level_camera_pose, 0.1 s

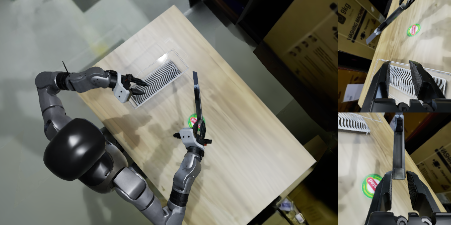R 116 900 100, 24 38 89, 83 -56 1, 21. L -88 848 217, 86 50 -10, -43 60 -68, 29. Camera 1027, 0 99 16, 100 0 0
R529725275524538589583444501021 L478712304586550490457560432029

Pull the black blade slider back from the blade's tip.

R524722281511537592576437516000 L480711307585553495455565439028
